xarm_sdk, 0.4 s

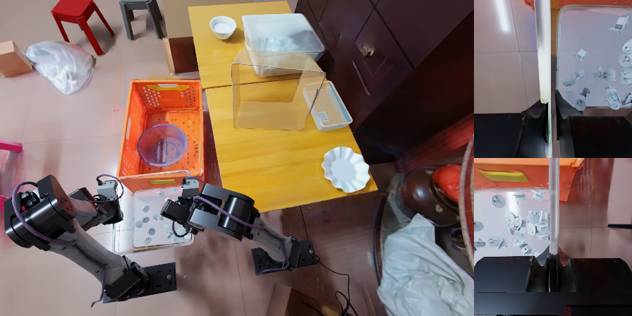R 250 70 -121, 66 3 -75, -2 -100 -6, 6. L 255 352 -132, 42 -8 -91, -3 -100 8, 7. Camera 2 -6 844, 41 -14 -90, -16 -98 8
right.set_servo_cartesian([250.3, 70.4, -120.9, -175.7, -41.3, -4.1])
right.set_gripper_position(57)
left.set_servo_cartesian([254.8, 352.2, -132.3, 174.9, -24.7, 0.6])
left.set_gripper_position(65)

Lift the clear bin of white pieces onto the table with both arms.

right.set_servo_cartesian([279.1, 79.6, 9.4, -174.2, -39.1, -4.1])
right.set_gripper_position(0)
left.set_servo_cartesian([274.7, 356.9, 6.7, 173.6, -22.4, 2.6])
left.set_gripper_position(0)
